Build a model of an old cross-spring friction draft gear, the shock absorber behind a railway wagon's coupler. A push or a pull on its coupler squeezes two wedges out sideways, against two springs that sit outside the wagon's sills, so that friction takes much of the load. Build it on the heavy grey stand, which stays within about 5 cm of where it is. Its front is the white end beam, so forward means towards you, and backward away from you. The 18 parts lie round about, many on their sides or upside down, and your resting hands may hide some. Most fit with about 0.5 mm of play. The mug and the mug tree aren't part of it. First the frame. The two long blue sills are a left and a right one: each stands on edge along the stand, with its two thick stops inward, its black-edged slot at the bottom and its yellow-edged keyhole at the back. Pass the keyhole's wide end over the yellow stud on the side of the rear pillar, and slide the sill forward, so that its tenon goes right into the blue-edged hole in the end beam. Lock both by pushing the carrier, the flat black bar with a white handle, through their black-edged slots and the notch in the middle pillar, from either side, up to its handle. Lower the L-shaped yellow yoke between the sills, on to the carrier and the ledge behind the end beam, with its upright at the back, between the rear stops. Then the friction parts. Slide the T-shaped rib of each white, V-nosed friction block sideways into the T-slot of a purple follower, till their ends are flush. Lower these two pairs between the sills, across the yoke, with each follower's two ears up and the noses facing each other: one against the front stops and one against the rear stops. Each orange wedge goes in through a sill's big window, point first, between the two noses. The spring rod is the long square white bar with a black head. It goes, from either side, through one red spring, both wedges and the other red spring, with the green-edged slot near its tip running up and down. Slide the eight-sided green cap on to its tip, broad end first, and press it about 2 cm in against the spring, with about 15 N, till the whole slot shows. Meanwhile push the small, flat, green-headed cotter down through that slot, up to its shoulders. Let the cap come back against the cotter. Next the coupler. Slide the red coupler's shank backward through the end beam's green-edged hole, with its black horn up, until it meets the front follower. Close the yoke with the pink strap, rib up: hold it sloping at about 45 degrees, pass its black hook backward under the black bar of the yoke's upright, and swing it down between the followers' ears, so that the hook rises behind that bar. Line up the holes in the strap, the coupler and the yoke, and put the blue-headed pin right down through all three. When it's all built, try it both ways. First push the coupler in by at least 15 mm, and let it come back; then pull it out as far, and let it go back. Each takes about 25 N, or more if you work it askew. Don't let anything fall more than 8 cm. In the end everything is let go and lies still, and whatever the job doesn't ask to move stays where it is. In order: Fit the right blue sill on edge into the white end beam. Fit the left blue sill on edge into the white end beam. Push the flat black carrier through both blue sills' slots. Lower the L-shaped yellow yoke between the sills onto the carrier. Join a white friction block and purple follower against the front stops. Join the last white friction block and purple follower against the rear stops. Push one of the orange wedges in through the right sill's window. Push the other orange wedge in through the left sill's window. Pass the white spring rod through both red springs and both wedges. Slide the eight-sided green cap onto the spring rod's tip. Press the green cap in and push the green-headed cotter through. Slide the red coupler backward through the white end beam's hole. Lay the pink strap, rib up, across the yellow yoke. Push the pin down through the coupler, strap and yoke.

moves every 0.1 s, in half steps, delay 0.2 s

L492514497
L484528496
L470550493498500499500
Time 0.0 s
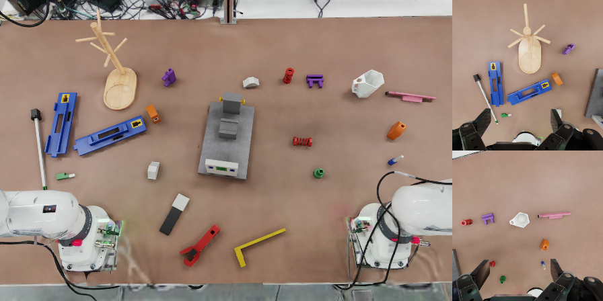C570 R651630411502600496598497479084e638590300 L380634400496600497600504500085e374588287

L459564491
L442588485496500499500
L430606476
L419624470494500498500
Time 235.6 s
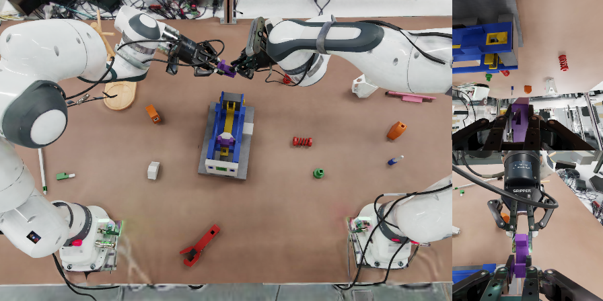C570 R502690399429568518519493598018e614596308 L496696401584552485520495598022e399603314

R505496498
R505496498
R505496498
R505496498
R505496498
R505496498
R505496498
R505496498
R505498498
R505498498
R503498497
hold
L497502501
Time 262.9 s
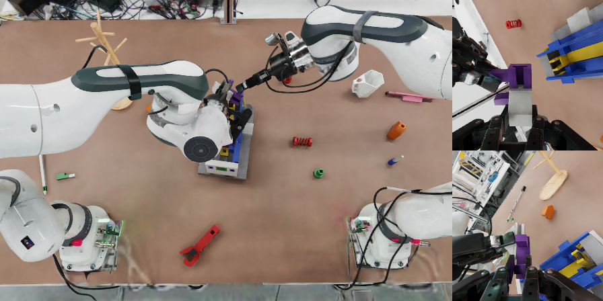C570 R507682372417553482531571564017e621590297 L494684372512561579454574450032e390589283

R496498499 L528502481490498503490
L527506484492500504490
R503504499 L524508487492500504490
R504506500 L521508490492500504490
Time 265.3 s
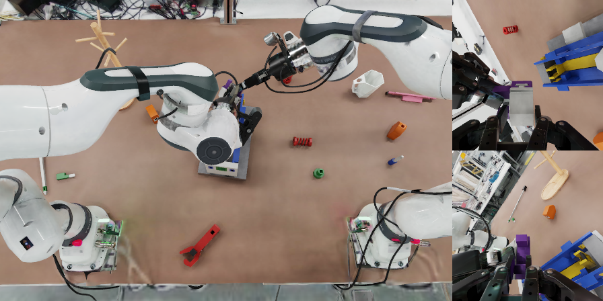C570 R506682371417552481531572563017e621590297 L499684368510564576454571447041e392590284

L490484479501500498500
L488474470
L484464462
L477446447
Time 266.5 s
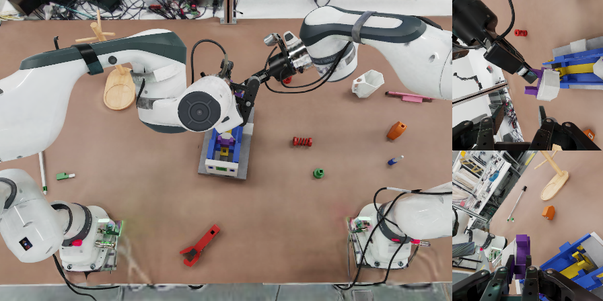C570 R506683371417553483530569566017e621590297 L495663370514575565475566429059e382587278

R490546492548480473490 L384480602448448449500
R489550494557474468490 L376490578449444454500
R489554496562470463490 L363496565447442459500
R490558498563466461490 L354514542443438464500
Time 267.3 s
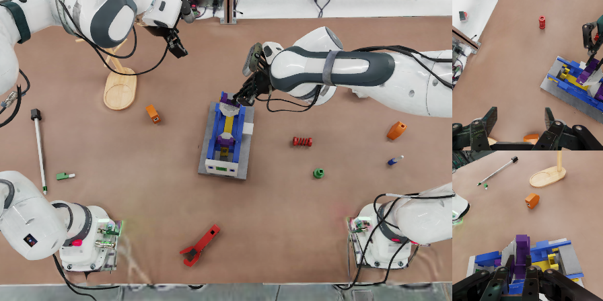C570 R504696369438578499522519596017e617591295 L462662397527593525543511410070e376587284

R492556510516490487490 L369618450436430489500
R493550512509498493490 L385624441443436494500
R494546515506500496490 L396622441449442498500
R493530512 L412600449461454501500
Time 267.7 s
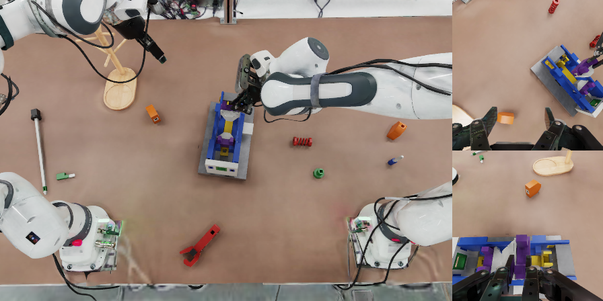C570 R504704368446584504513503599017e614592298 L443674394532595503566480427070e374587285

R492516510 L425582453470462502500
R492504510 L441560463478470501500
R490498509506498500490 L450546467484476503500
R491496507 L462530475489480502500
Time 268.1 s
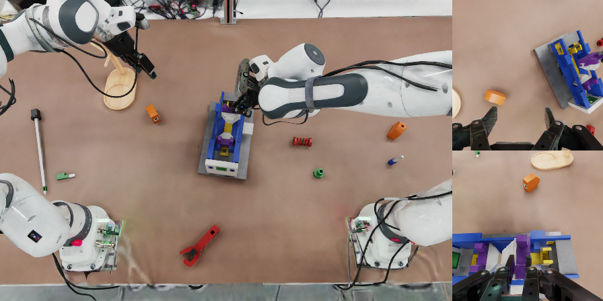C570 R504709369447585505513503599017e613594301 L432689387533594490578467447070e374588287

R492498504 L471520481493484502500
R493500502 L475514487496486500500
R495502502 L477510487496486500500
R495502502 L476510489496486500500
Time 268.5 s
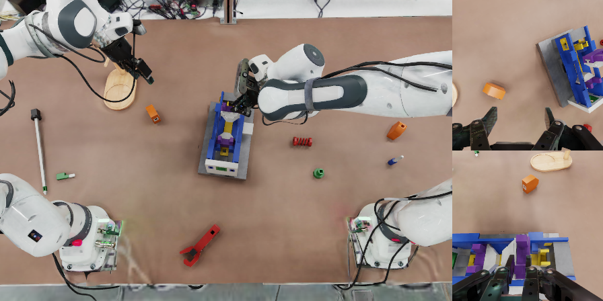C570 R504709370447585506513500599017e612594301 L430692386533594488579466450070e374588288

R497500503 L474510488495488502500
L478508490497490501500
L484504490499494502500
L492498493
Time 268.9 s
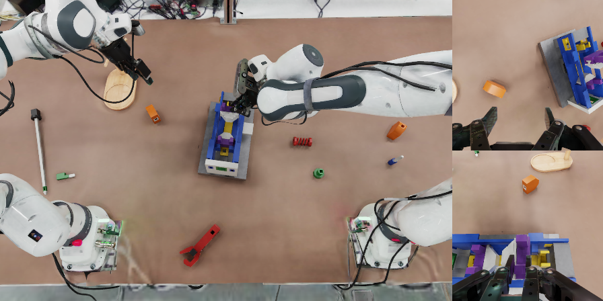C570 R503709370447585506512500599017e612594302 L428693385533594487581465453070e373588287

L498494495
L501494498
hold
hold
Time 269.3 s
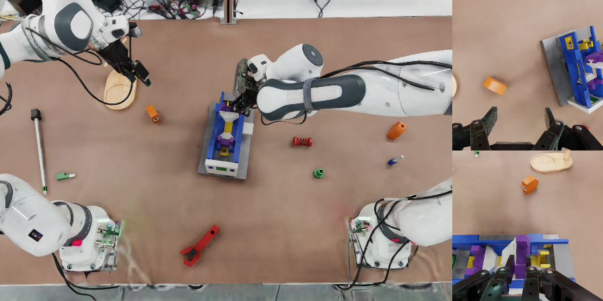C570 R503709370447585506512500599017e612594302 L427693384533593487582464455070e373588287

hold
L499504502
hold
hold
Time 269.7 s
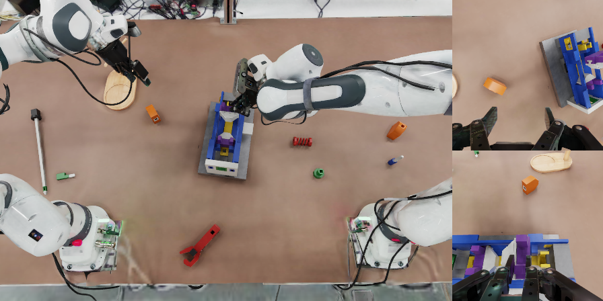C570 R503709370447585506513500599017e612594302 L427693384534593488582464455070e372588286

hold
hold
hold
hold
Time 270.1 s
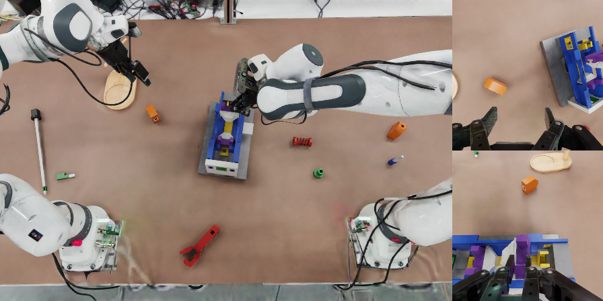C570 R503709370447585506513501599017e612594302 L427693384533594488582465455070e372588286

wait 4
R501502498500500504490
R501504498500500511490
R501508498502500518490
R504512501505498521490
R505516504507498522490
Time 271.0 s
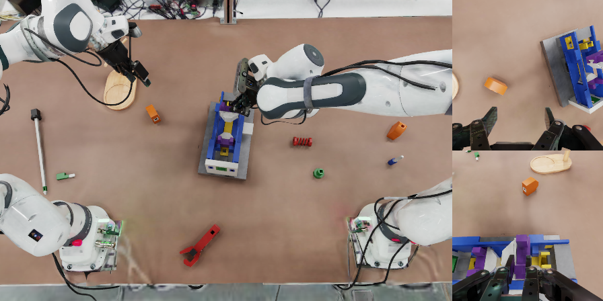C570 R502708370445583506514502599017e613594302 L427693384533594488582466455070e372588286

R504518506506498519490
R502520505506498513490
R500522506504498508490
R499522504
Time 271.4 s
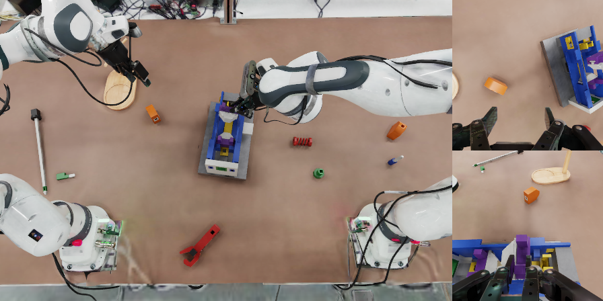C570 R503709370435576506513502599017e614594304 L427693384533594488582466455070e372588286

R497520503
R496516505
R498512506
R502508507
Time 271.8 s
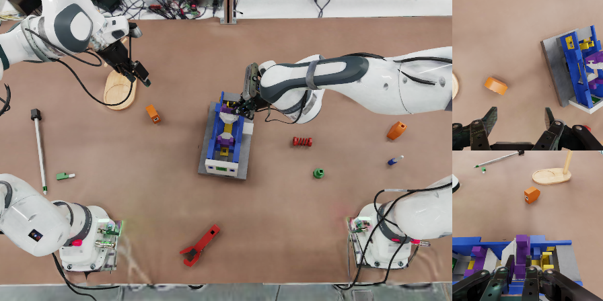C570 R504711369435576506512503599017e614595305 L427693384533594488582466455070e372588286

R504506506
R504506506
R506506502
R508506501
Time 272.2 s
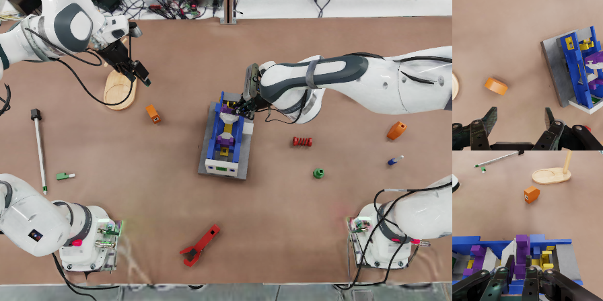C570 R504712370435575506512503599017e614595306 L427693384533594488582466455070e372588286

R509506499
R509506499
R507506498
R505504498504500500490
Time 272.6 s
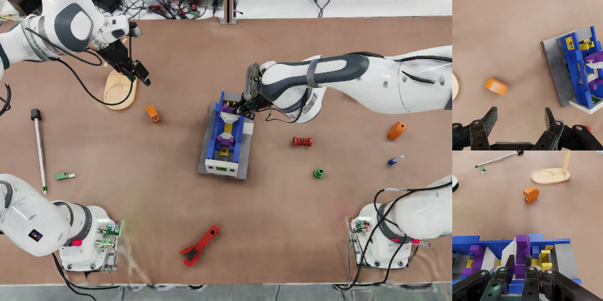C570 R505712370434575506513503599017e614595306 L427693384532594488582466455070e372588286

R503504499503500497490
R502504501503500492490
R498504499502500488490
R497506501501500485490
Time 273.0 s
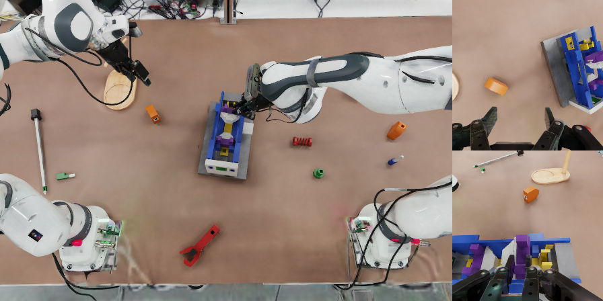C570 R505712370434575506512502599017e614595306 L427693384532594488582466455070e372588286

R496508500500502483490
R496508500500502483490
R495508502499502485490
R495508502499502485490
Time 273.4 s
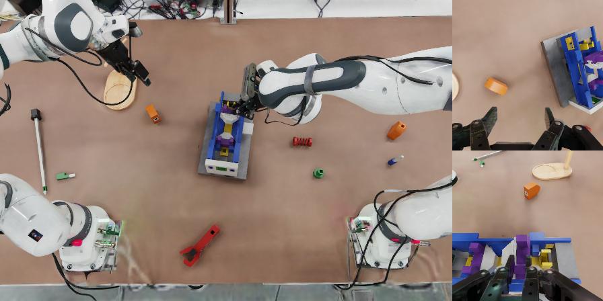C570 R504713370439579506511501599017e613595305 L427693384532594488582466455070e372588286

R494510504499502485490
R496512505498502489490
R497516503498502493490
R499520504
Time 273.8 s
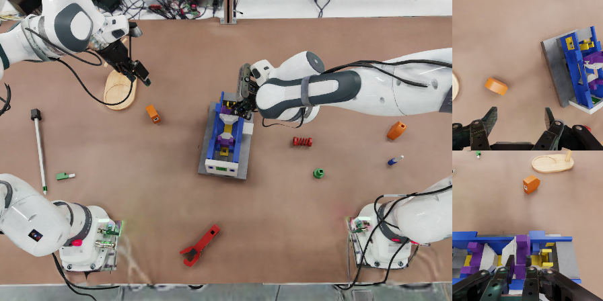C570 R503713370444583506512500599017e612595305 L427693384532594488582466455070e372588286

R499526504
R498526506
R498530506
R498534506
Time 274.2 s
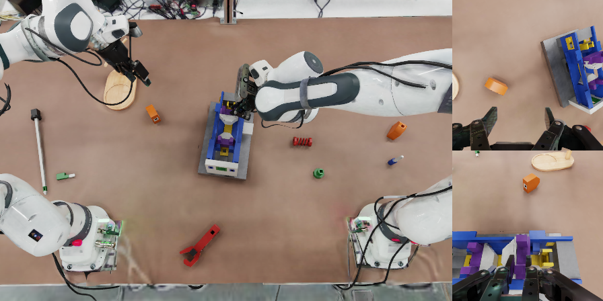C570 R503714369445583506512500599017e611595305 L427693384532594488582466455070e372588286

R500534511
R501532515
R501530520
R501528522
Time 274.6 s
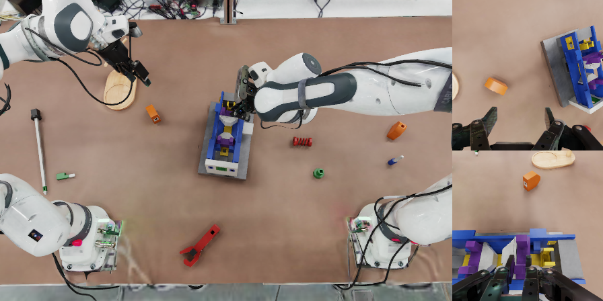C570 R503716369445583506512501599017e611596306 L427693384532594488582466455070e372588286

R502526522
R502526524
R501524522
R501522520
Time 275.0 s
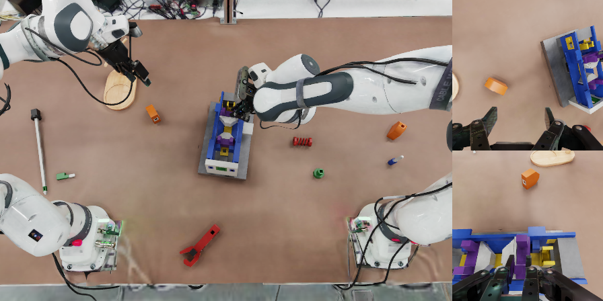C570 R503718370445584505513502599017e610597308 L427693384532594488582466455070e372588286

R502522518
R501522515
R501520515
R501520513
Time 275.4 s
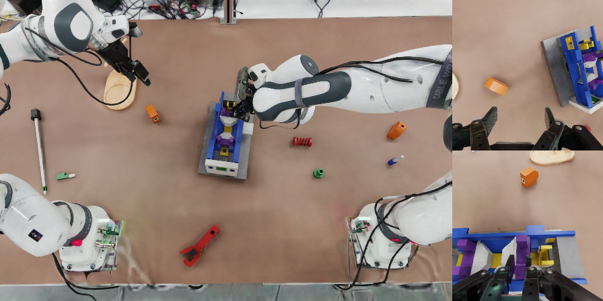C570 R503720371446584505514502599017e609598309 L427693384532594488582466455070e372588286

R501520513
R500520511
R500520511
R500522511
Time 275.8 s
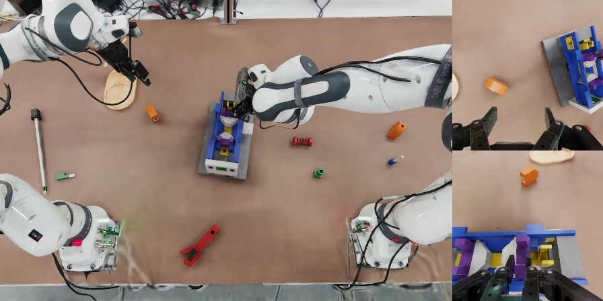C570 R503721371446584505513502599017e609598310 L427693384532594488582466455070e372588286

R500520511
R501520509
R501520509
R500520506
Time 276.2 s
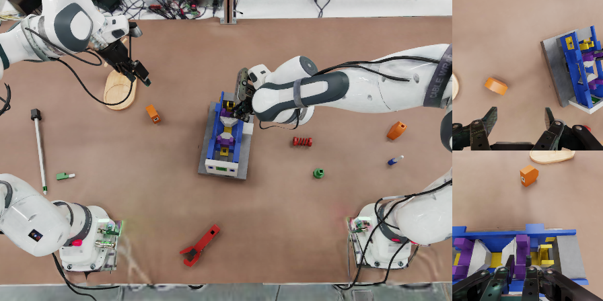C570 R503721371446584505513502599017e609599310 L427693384532594488582466455070e372588286

R502524505501498496490
R502530505
R502528505
R505532504
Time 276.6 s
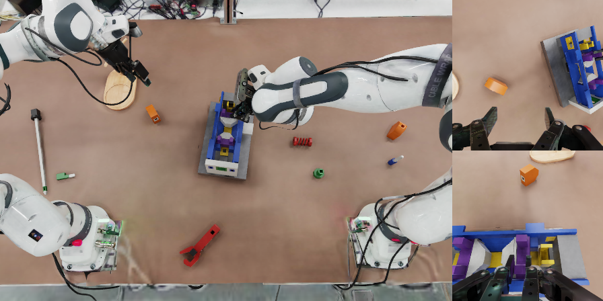C570 R503722371446584505513502599017e609599311 L427693384532594488582466455070e372588286

R508534503500496496490
R508532503
R508528503
R508526503
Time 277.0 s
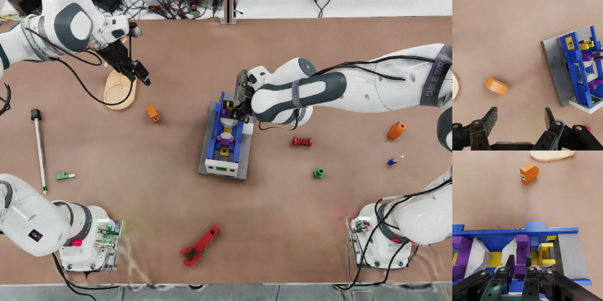C570 R503724371446584505513503599017e608600312 L427693384532594488582466455070e372588286

R508524503
R508524503
R508524503
R508524503
R508524503
R508524503
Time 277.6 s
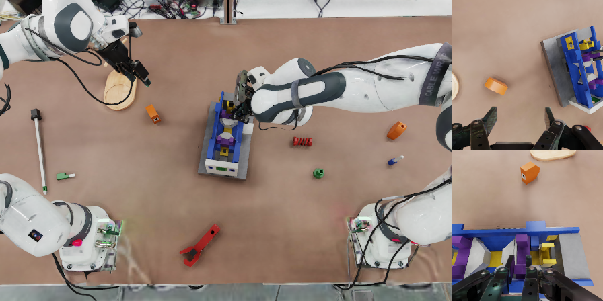C570 R503724371446584505513503599017e608600312 L427693384532594488582466455070e372588286

R509530503
R512536502
R512536502
R512536502
R512536502
R512536502
R512536502
R512536502
R512536502
R512536502
R512536502
R504510501501500496490
R494484500504500500490
R496484500
R497482501
R498482506
R499482508
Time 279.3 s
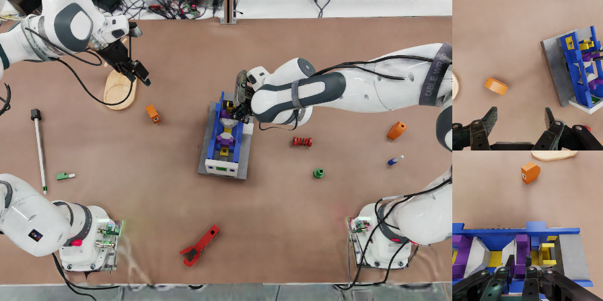C570 R503724371446584505512502599017e608600312 L427693384532594488582466455070e372588286

R500484511
R500484513
R500486511
R500486511
R500488511
R500490511
R501492509
R501494509
R501494509
R501494509
R501494509
R501494509
R501494509
R501494509
R501494509
R502494507
R502496507
R502498507
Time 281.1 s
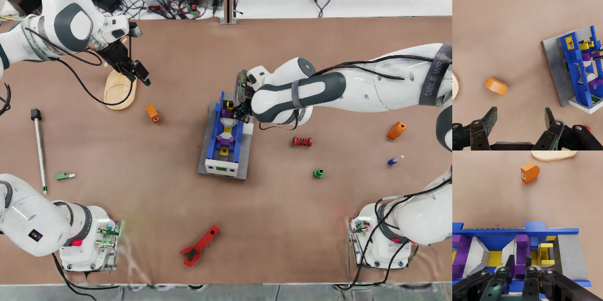C570 R503724371446584505511501599017e608600312 L427693384532594488582466455070e372588286

R502500507
R502502505
R502506505501502498490
R505512504
R506516502
R508520501499502497490
R509526499
R511530498497502497490
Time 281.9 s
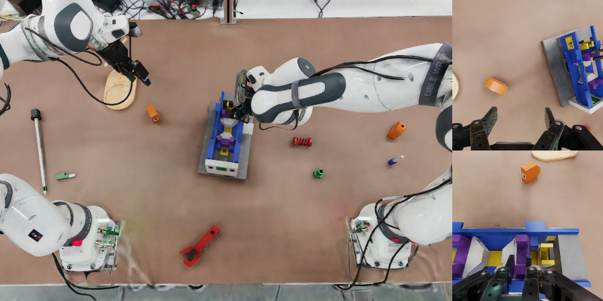C570 R503724371447584505511501599017e608600312 L427693384532594488582466455070e372588286

R511530498
R511530498
R511530498
R511530498
R511530498
R511530498
R511530498
R511530498
R505514498499500497490
R500496496500500500490
R500498496500500500514
R500498496500500500509
R501496496500500500509
R503496492
R504494484
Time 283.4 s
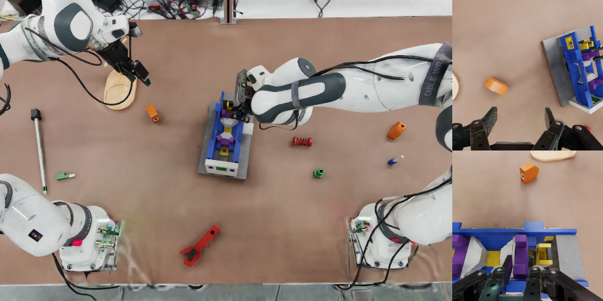C570 R503724372446584507511499599026e608600312 L427693384533594488582466455070e372588286

R507490486
R510484484
R514480484
R521470482 L490504488499496502500
